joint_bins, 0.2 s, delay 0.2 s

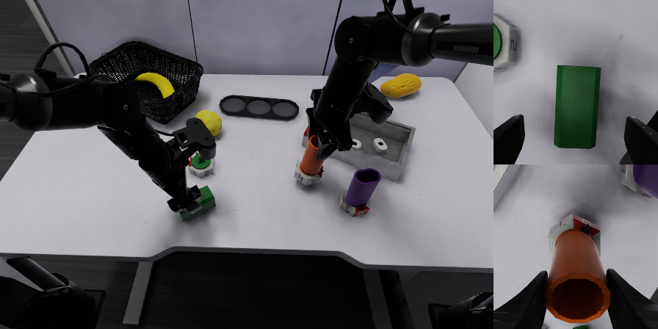R joints 33 105 -77 10 65 100, 302 -104 118, -2 10 -99, -97 -24 0, 42. L joints -28 81 -40 -11 41 40, 215 152 72, 13 -20 -97, -84 -55 0, 75. Camera -93 16 536, 63 4 -77, 5 -100 -1

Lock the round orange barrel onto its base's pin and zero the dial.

128 130 129 128 126 127 0 128 128 128 128 128 128 193
